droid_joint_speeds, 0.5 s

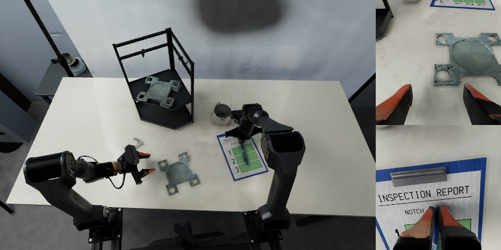R joints 0 119 -72 1 52 -4, 361 -260 20, -3 1 -100, 14 -99 -1, 9. L joints 8 99 -15 82 -54 -11, 234 149 48, 33 -77 -54, -92 -40 0, 64. Camera -102 -38 920, 52 2 -86, 2 -100 -2

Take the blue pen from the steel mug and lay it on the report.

[0.00, 0.00, 0.00, 0.00, 0.00, 0.00, 1.00, 0.00, 0.00, 0.00, 0.00, 0.00, 0.00, 0.35]
